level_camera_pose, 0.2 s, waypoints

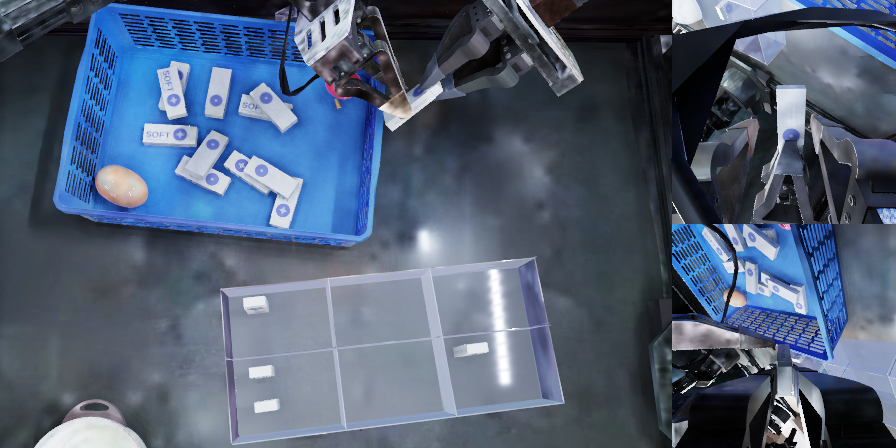R 115 544 272, -70 65 -31, 71 58 -40, 8. L 81 545 261, 71 58 -40, -1 58 82, 39. Camera 729, 4 97 24, 100 -4 0
R529636318430565469571558460008 L520636315571558460499558582039

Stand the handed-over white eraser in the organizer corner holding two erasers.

R531632320431566471572560465000 L510632318568563462504548588040
